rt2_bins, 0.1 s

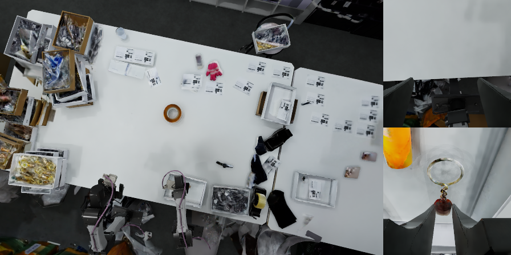R 311 -148 43, -3 -2 -100, 100 3 -3, 22. L 280 272 307, 48 -2 -88, -2 -100 1, 87. Camera 658 -103 1503, 5 2 -100, 23 -97 0

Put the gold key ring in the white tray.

0 127 129 124 128 128 128 255 128 128 128 128 128 128 0
